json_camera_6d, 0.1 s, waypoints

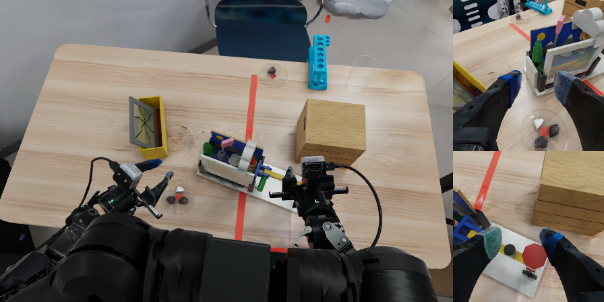R 174 42 756, -3 -56 83, 100 -7 -2, 39. L -142 40 735, 68 -54 50, 71 65 -26, 33. Camera 863, 0 -39 -92
{"right": {"position": [0.174, 0.042, 0.756], "rotation": [-0.066, -0.828, -0.557, 0.998, -0.069, -0.016], "gripper": 0.039}, "left": {"position": [-0.142, 0.040, 0.735], "rotation": [0.186, -0.539, -0.822, 0.713, 0.649, -0.265], "gripper": 0.033}}

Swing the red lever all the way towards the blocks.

{"right": {"position": [0.158, 0.046, 0.763], "rotation": [-0.066, -0.843, -0.534, 0.997, -0.081, 0.004], "gripper": 0.038}, "left": {"position": [-0.142, 0.040, 0.736], "rotation": [0.184, -0.537, -0.823, 0.713, 0.649, -0.265], "gripper": 0.035}}
